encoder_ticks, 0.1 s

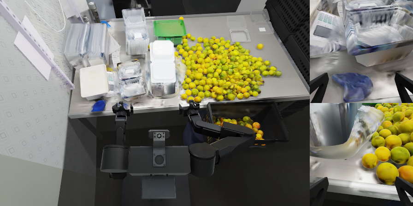R joints -44 56 82 -123 -67 -56 4, 437 -218 312, 90 19 -39, 21 -98 1, 99. L joints -2 -6 3 113 6 -1 -42, 444 239 289, 94 1 -34, 0 -100 -2, 99. Camera -123 24 1403, 46 -1 -89, 0 -100 1
1550,2689,2978,643,1280,1412,2091,99,2029,1978,2078,3333,2117,2041,1575,99

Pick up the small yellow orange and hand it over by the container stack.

1468,2713,3030,661,1326,1482,2187,99,2029,1978,2078,3333,2117,2041,1575,99
